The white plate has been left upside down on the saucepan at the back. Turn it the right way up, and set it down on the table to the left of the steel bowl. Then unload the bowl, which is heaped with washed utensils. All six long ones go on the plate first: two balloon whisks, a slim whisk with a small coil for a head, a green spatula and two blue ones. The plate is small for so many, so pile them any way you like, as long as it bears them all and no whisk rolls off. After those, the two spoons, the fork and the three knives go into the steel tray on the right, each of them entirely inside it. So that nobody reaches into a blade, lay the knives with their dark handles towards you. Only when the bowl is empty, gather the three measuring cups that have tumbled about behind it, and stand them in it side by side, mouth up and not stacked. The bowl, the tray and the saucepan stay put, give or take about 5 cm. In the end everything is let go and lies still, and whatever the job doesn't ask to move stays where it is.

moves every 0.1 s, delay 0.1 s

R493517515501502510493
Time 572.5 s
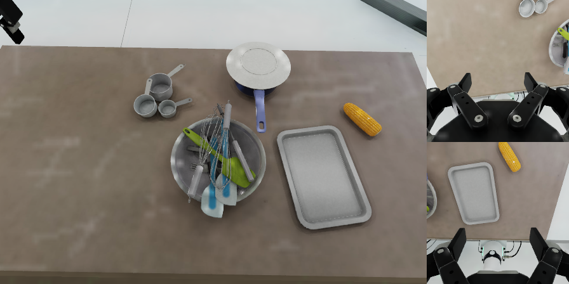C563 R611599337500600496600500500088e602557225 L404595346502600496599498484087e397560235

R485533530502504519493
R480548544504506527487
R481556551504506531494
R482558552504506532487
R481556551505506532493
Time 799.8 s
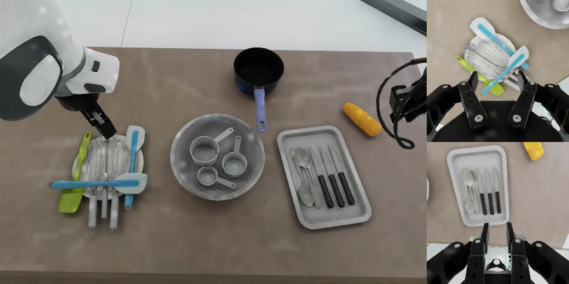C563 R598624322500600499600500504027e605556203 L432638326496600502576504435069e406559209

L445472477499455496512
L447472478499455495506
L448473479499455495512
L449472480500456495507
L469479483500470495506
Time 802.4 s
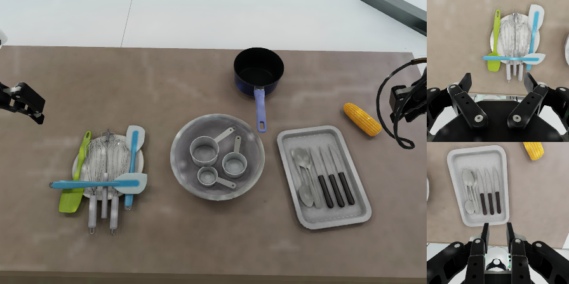C563 R598624322500600499600500504027e605556203 L403624320500600500600500504087e410560200

hold
hold
hold
hold
hold
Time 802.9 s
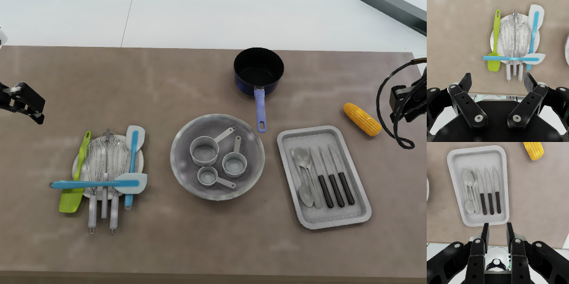C563 R598624322500600499600500504027e605556203 L403624320500600500600500504087e410560200

done
